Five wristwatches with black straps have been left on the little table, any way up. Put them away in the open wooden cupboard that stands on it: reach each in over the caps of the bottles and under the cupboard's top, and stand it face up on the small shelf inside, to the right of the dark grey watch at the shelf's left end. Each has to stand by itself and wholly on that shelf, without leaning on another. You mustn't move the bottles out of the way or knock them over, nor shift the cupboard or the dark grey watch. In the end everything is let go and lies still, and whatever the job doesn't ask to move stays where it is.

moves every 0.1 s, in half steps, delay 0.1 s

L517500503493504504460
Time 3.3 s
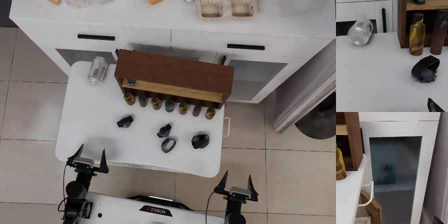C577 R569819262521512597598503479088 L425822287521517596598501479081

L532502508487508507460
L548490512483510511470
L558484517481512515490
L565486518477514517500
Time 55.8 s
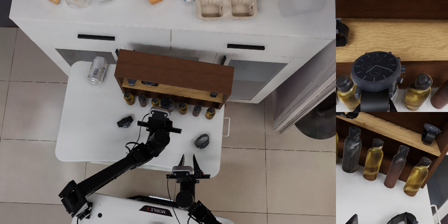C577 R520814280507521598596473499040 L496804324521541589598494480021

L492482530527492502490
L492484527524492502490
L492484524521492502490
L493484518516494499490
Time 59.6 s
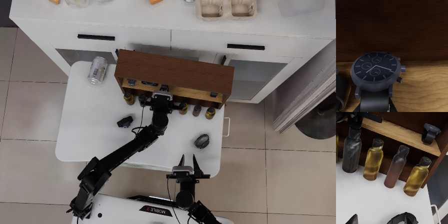C577 R520814280507521598596473499040 L497810348515521597599500484021

L503502500
hold
hold
hold
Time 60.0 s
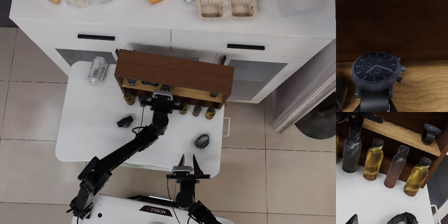C577 R520814280507521598596473499040 L497810348516521597599500484021

hold
R500500500500500500540 L500500500500500500516
R500500500500500500540 L500500500500500500516
R500500500500500500534 L500500500500500500513
R500500500500500500515
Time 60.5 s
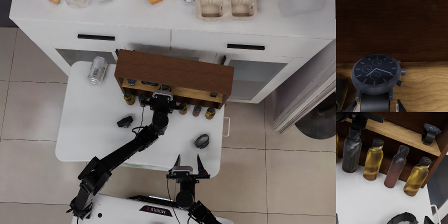C577 R520814280507521598596473499085 L497810348516520597599500484036

R500500500500500500506
hold
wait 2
R500500500500506506500 L497500483
R501502501500512511500 L496498465
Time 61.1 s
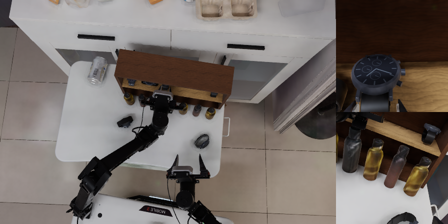C577 R519815280507521598596474499087 L497811347516521596599500484036

R508504506497524520500 L488490445499500501500
R514506509497532525500 L484484432497502503500
R515508507497536528500 L473490443490506507500
R517510506497536528500 L463500455483510514500
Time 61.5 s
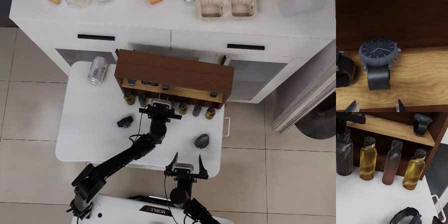C577 R520815281519524595598487483087 L494808336518524595598503480036

R518508507498538530500 L457514470474516519500
R521508507498538530500 L458520477470520524500
R524510508497538528500 L458526479468522525500
R525510506497540528500 L461526477467522526500
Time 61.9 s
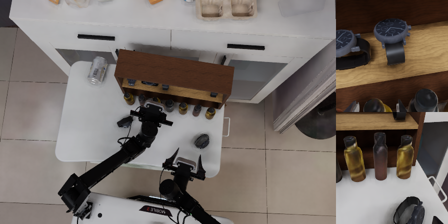C577 R521816283533531589593505464087 L486810332524542588595510469036

R524510505497540528500 L461522477468522525500
R525508503498540527500 L461520477468522525500
R525508503498538527500 L458520477468522525500
R524508502498538527500 L457522475467522526500
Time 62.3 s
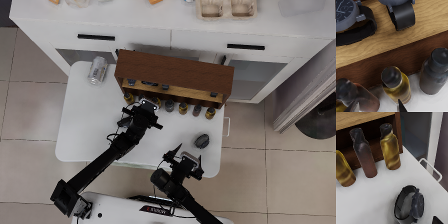C577 R523818286547542578577522441087 L477813328527564572586517453036

R521510502497536525500 L457520475468522525500
R520510500497536525500 L458520474468524525500
R520508500495536527500 L457520472467524526500
R521508502495536527500 L457524472467524526500
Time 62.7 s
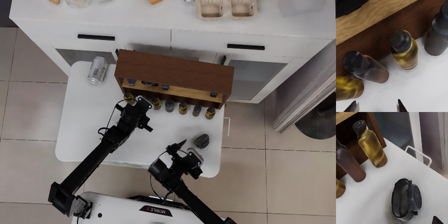C577 R526819288555553565557534425087 L469814325525580555576518438036

R518508502495536527500 L455528471464524526500
R518508502495536524500 L457526470466524525500
R520506500495536524500 L457524470466522525500
R520506500494536525500 L455524468466522525500
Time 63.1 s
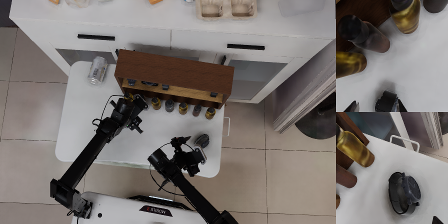C577 R527821289557563553535540415087 L462817322520591538566516427036

R517506500494536525500 L454524469464522526500
R517508500494536525500 L452524468464524526500
R518508499495534524500 L454522467466524525500
R517506497494534525500 L454520467466522525500
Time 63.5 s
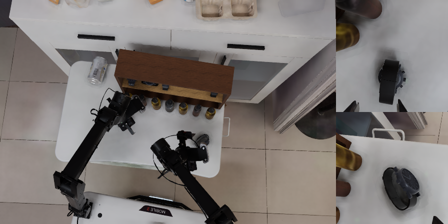C577 R528823291554574540507543410087 L454820319509598517553510416036

R516506499494534525500 L461516471470518521500
R516506499492534524500 L464514474476514518500
R516506499492534524500 L476508481484508512500
R516506499492536524500 L489504488491504506500
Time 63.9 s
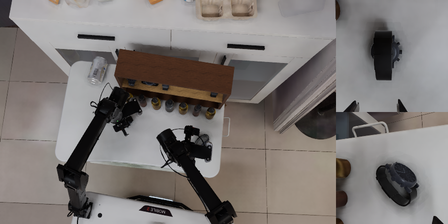C577 R530824293546584528481540410087 L449822316500600504545503411036

R516506499494536525500 L494504491494502503500
R516506496492534527500 L497504491
R514506497492534527500 L497504491
R513506499491534525500 L497504491
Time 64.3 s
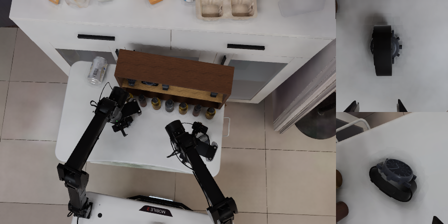C577 R531825295534592517455532417087 L448822315500600503544503410036

R511506497491534525500 L497504494
R513506496492534527500 L499502496
R511506497492534527500
R510506499494534525500
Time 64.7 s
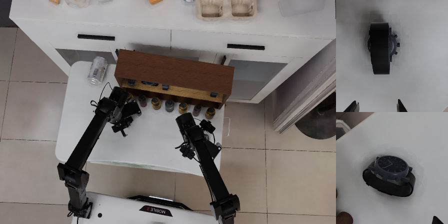C577 R533826296520598509433520428087 L448822315499600502544502410036

R509504497493528521500
R507502496494524517500
R504500493494514508500
R502500490496506504500
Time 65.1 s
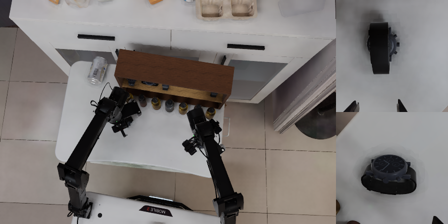C577 R534827298509599505421510440087 L448822315499600502544502410036

R503500489
R504500490
R506496492
R506496492
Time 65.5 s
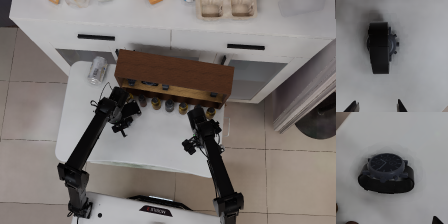C577 R534828298508600505421509440087 L448822315499600501544502410036

R503496492
R503498494
R503498497
hold
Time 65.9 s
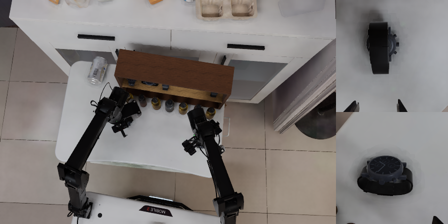C577 R534827297509600503421509440087 L448822315499600501544502410036

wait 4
R501518501496500501500
R504536501491498506500
R504554504490496507500
R506558506491496506500
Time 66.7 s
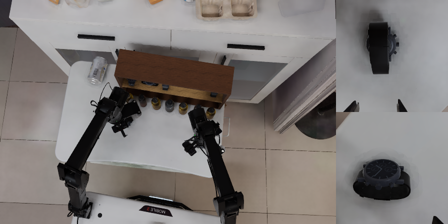C577 R535832296506600499421505439087 L448822315499600501544502410036

R503548506493496504500
R501538504496498504500
R499534501
R499530501497498503500
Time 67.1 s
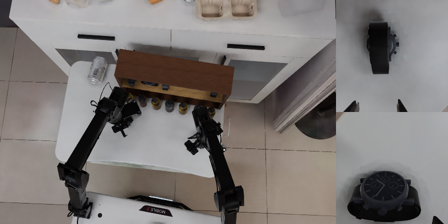C577 R536839297504600497421501439087 L448822315499600501544502410036

R500526503
R499522501
R499522501
R500522500
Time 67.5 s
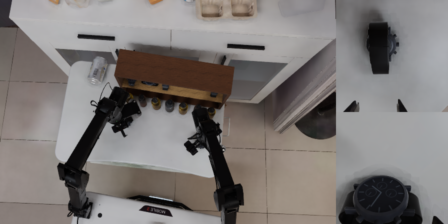C577 R536842297503600496421500439087 L448822315499600501544502410036

R500524500
R500518500
R500512503
R499508501
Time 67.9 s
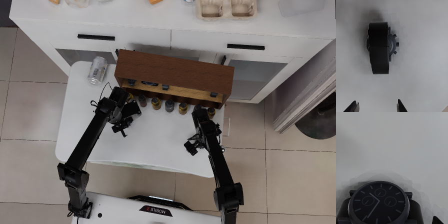C577 R536844297503600496421500438087 L448822315499600501544502410036

R499508501
R499506501
R500506500
R500504500
hold
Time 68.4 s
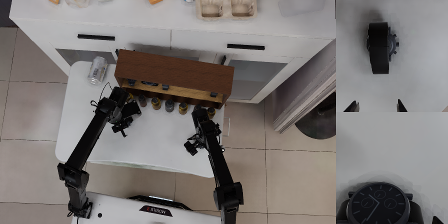C577 R536845297503600496422500438087 L448822315499600501544502410036

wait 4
R500502500499500499460
R500502500499500499460
R500500500500500500460
R501498499500500500460
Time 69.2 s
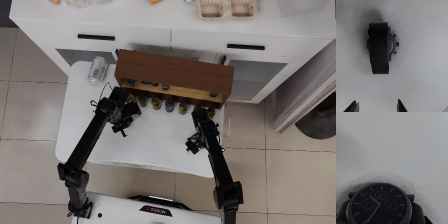C577 R536845297503600495422500438070 L448822315499600501544502410036

R500498500500500500460
R500498500500500500460
R500482500
R500466500
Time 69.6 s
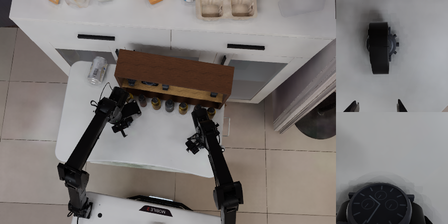C577 R536843297503600495422499438070 L448822315499600501544502410036

R499452501500496497490
R496444501502492493490
R498448507503482486490
R497458508505476479490
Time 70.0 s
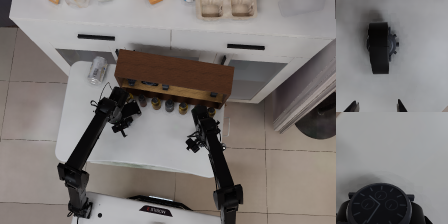C577 R535835298506600497424503435070 L448822315499600501544502410036

R498470513505470473490
R501472516506468472490
R503472517508466470490
R502472520508466470490
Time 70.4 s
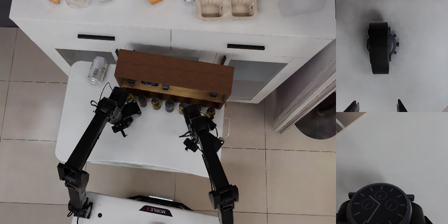C577 R534829301521598504440516422070 L448822315499600501544502410036

R501472521508466468490
R502472523508466468490
R504470521508466468490
R505468523509466469490
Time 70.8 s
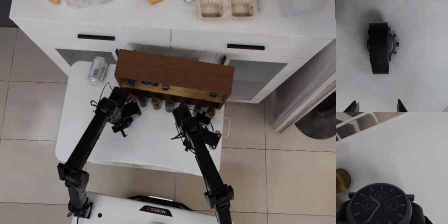C577 R533825304536592514462528412070 L448822315499600501544502410036

R502468523509466469490
R500466525510466468490
R499462528512466469490
R501460527512466469490
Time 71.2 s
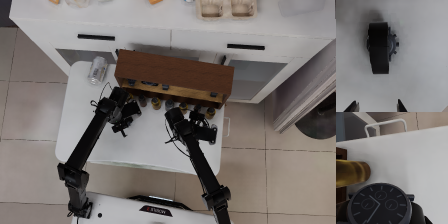C577 R532821308547585525487535407070 L448822315499600501544502410036

R502458528513466468490
R501456527513466468490
R499458528515466469490
R499458528515466469490
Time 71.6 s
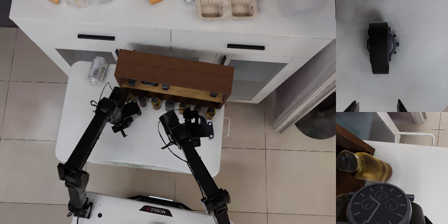C577 R532816311553575539514538409070 L448822315499600501544502410036

R497462531515466469490
R497464531516466468490
R497466531516468468490
R497462531518468469490
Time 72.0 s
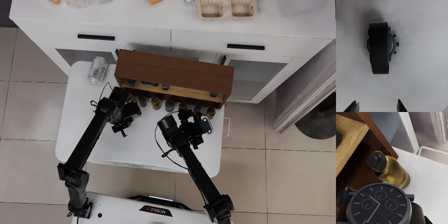C577 R531814315554564555540537417070 L448822315499600501544502410036

R494462531516468471490
R494462531516468471490
R495462530518468469490
R498460530518470469490
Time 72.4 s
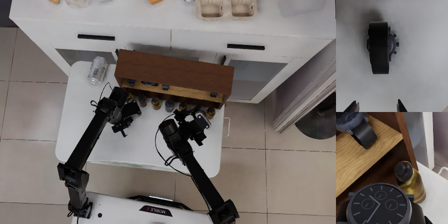C577 R530812319549553569564532430070 L448822315499600501544502410036

R497458531517470472490
R498458530517470472490
R494460528516468473490
R492460530517468475490
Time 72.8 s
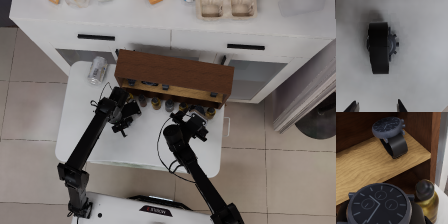C577 R529810323541541581582521447070 L448822315499600501544502410036

R490460530517468475490
R488460528517466475490
R487458527516466476490
R487458524516466476490
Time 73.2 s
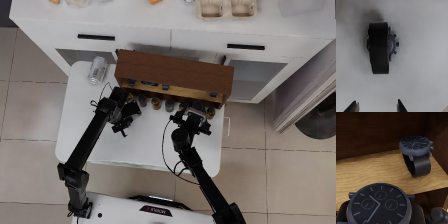C577 R527807328527530592595507470070 L448822315499600501544502410036

R488460520516472482490
R491464517516478485490
R493466513513486493490
R496468507510494499490
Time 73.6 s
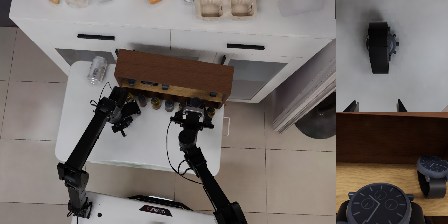C577 R527806330518526595598498481070 L448822315499600501544502410036

R497474503508498503490
R497474503510500504490
R497474503510500504490
R497474503510500504490
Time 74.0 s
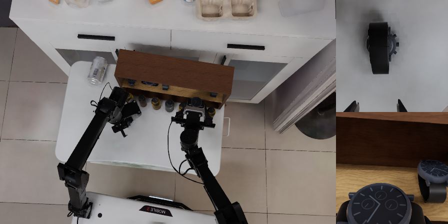C577 R527805330518524595598499482070 L448822315499600501544502410036

R497478503508500503490
R496486501
R497492500
R500494500
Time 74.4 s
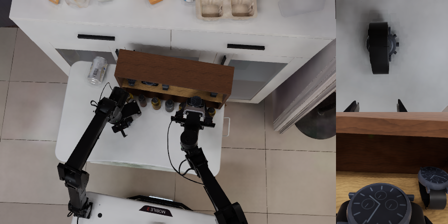C577 R527803331517522596598500482070 L448822315499600501544502410036

R501496501
hold
hold
hold
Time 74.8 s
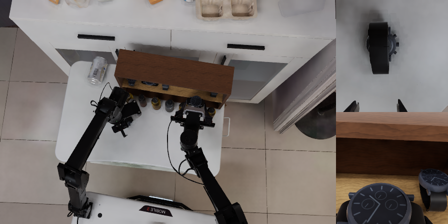C577 R527802331518522596598501482070 L448822315499600501544502410036

hold
R504510518
R506518535
R506530550
R508534551
R502528545
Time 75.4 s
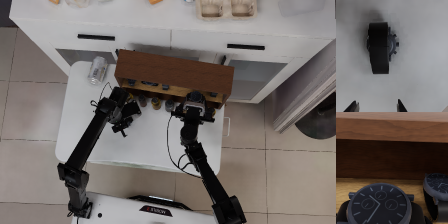C577 R528806339519521596598501481070 L448822315499600501544502410036

R499518528
R500516523
R497516523
R498520521
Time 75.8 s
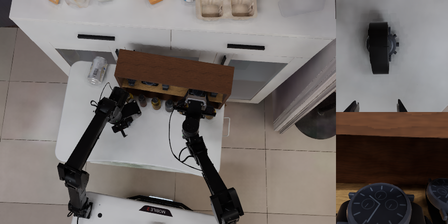C577 R529808343518521596598501481070 L448822315499600501544502410036

R498518518
R498514516
R500512511
R497514511
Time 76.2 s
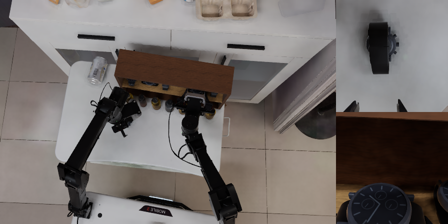C577 R528810346518521596598501481070 L448822315499600501544502410036

R497516511
R497518511
R498514507
R499508504
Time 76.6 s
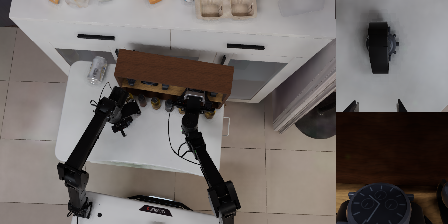C577 R528812347518521596598501482070 L448822315499600501544502410036

R497506503
R497506503
R497506503
R499506501
R499504501
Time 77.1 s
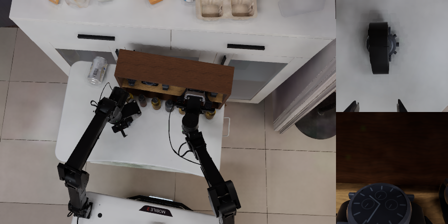C577 R528812348517522596598501482070 L448822315499600501544502410036

hold
hold
R500502500500498500514 L500500500500500500508
R500502500500498500510 L500500500500500500508
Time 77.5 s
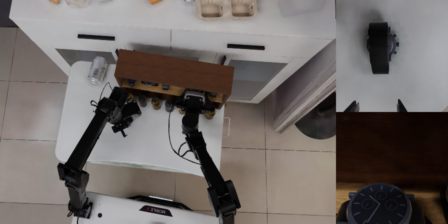C577 R528812348517522596598501483071 L448822315499600501544502410039

R499502499500500500508 L500500500500500500505
R500506497
R503506497
R503506497
R497500483 L499518501
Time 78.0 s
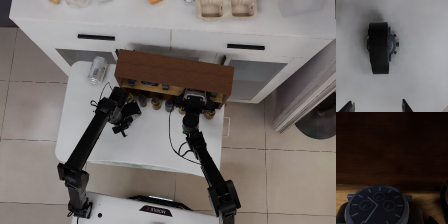C577 R528812348516521596599501483080 L448822315499600501544502410044

R494496467 L500536503
R494486445 L500550506500500497500
R491476431 L501552507
R495478446 L501538507
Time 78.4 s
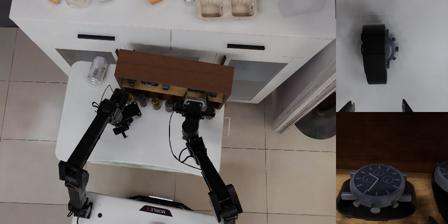C577 R528812339517523596598499482080 L448831314499600499544500410044

R504482449503500503500 L504528507
R508490448 L503524506
R507488449 L501524504
R505488459 L501520504
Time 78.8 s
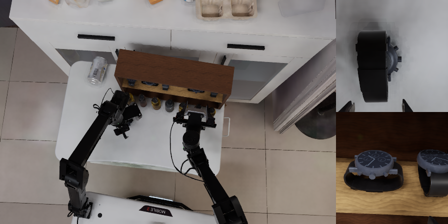C577 R529811328517523596599500483080 L448836315500600501544501410044

R505490473 L501514504
R505492479 L500512503
R505494479 L501512501
R503492480 L501512501
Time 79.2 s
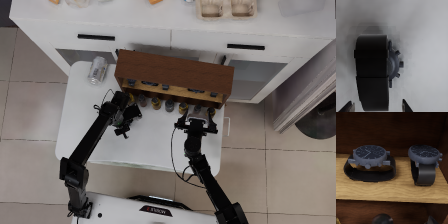C577 R530810324517523596598500483080 L448838315500600501544501410044

R503492483 L501510501
R503494483 L501510501
R503494483 L501510501
R505494485 L501510501
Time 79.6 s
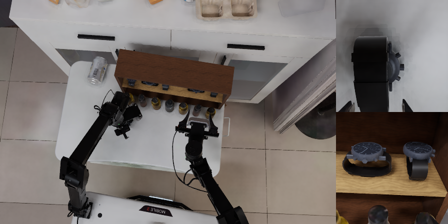C577 R531810321517522596598500483080 L448839315500600501544501410044

R503494489 L501508501
R500494494 L501504501
R499494499
R499494499
